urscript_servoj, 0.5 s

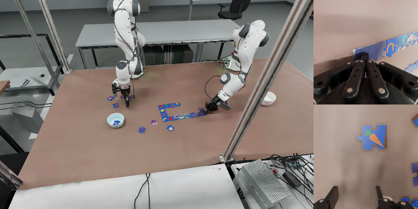R joints -8 13 -1 -149 1 160 73, 430 -591 33, -3 -1 -100, -99 -15 3, 63. L joints -20 56 -22 -87 -29 157 -6, 587 7 16, 1 -57 -82, 1 -82 57, 0. Camera 1492 -486 987, -73 9 -68, 12 99 0
servoj([-0.1360, 0.2304, -0.0152, -2.5928, 0.0097, 2.7973, 1.2658]) # right
rq_move(70) # right
servoj([-0.3526, 0.9749, -0.3831, -1.5192, -0.5058, 2.7382, -0.0996]) # left
rq_move(255) # left

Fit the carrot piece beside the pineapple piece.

servoj([-0.2723, 0.2295, -0.0281, -2.6059, 0.0643, 2.8332, 1.0473]) # right
rq_move(56) # right
servoj([-0.3556, 0.9865, -0.3803, -1.5097, -0.5042, 2.7376, -0.1012]) # left
